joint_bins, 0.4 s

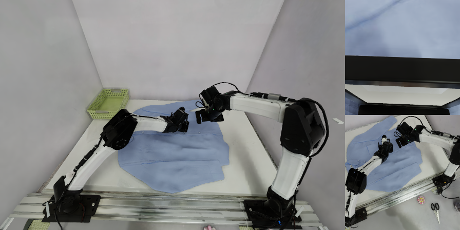R joints 33 106 86 -43 11 20, 398 -180 125, 48 8 -88, -17 98 -1, 93. L joints -50 148 113 -8 -24 -21, 476 -44 12, 75 -24 -61, -31 -95 0, 75. Camera -172 4 652, 75 1 -66, 2 -100 2

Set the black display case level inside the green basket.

128 128 128 128 128 128 254 128 127 127 129 128 129 164
